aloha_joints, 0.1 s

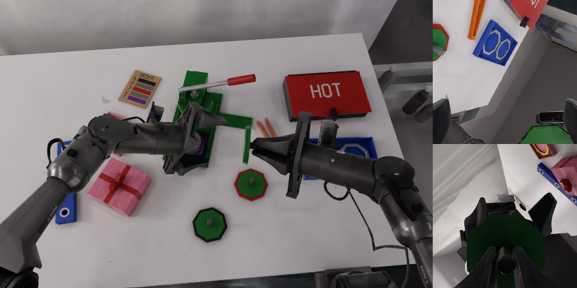R joints 6 65 -39 85 60 22, 250 -99 290, 44 87 -24, -64 11 -76, 12. L joints -28 88 -65 -65 50 -24, 294 -7 241, 17 -83 -54, 47 -41 78, 92. Camera -3 0 860, 42 -3 -91, -7 -100 0
[-0.486, 1.541, -1.133, -1.140, 0.878, -0.422, 0.88, 0.112, 1.126, -0.686, 1.488, 1.054, 0.390, 0.11]

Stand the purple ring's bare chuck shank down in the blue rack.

[-0.474, 1.484, -1.048, -1.363, 0.923, -0.396, 0.88, 0.112, 1.126, -0.686, 1.488, 1.054, 0.390, 0.02]
